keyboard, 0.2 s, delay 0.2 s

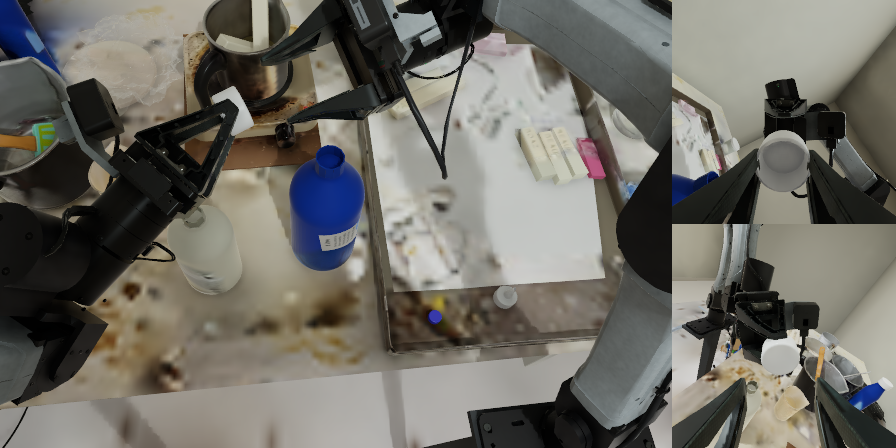R -20 361 310, -89 13 -43, -44 -44 78, 53. L -76 372 280, 66 -28 70, 9 -89 -45, 37. Camera 702, 6 90 44, 100 -6 0

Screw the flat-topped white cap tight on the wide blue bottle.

R> a11 f4 s6 q1 L> x6
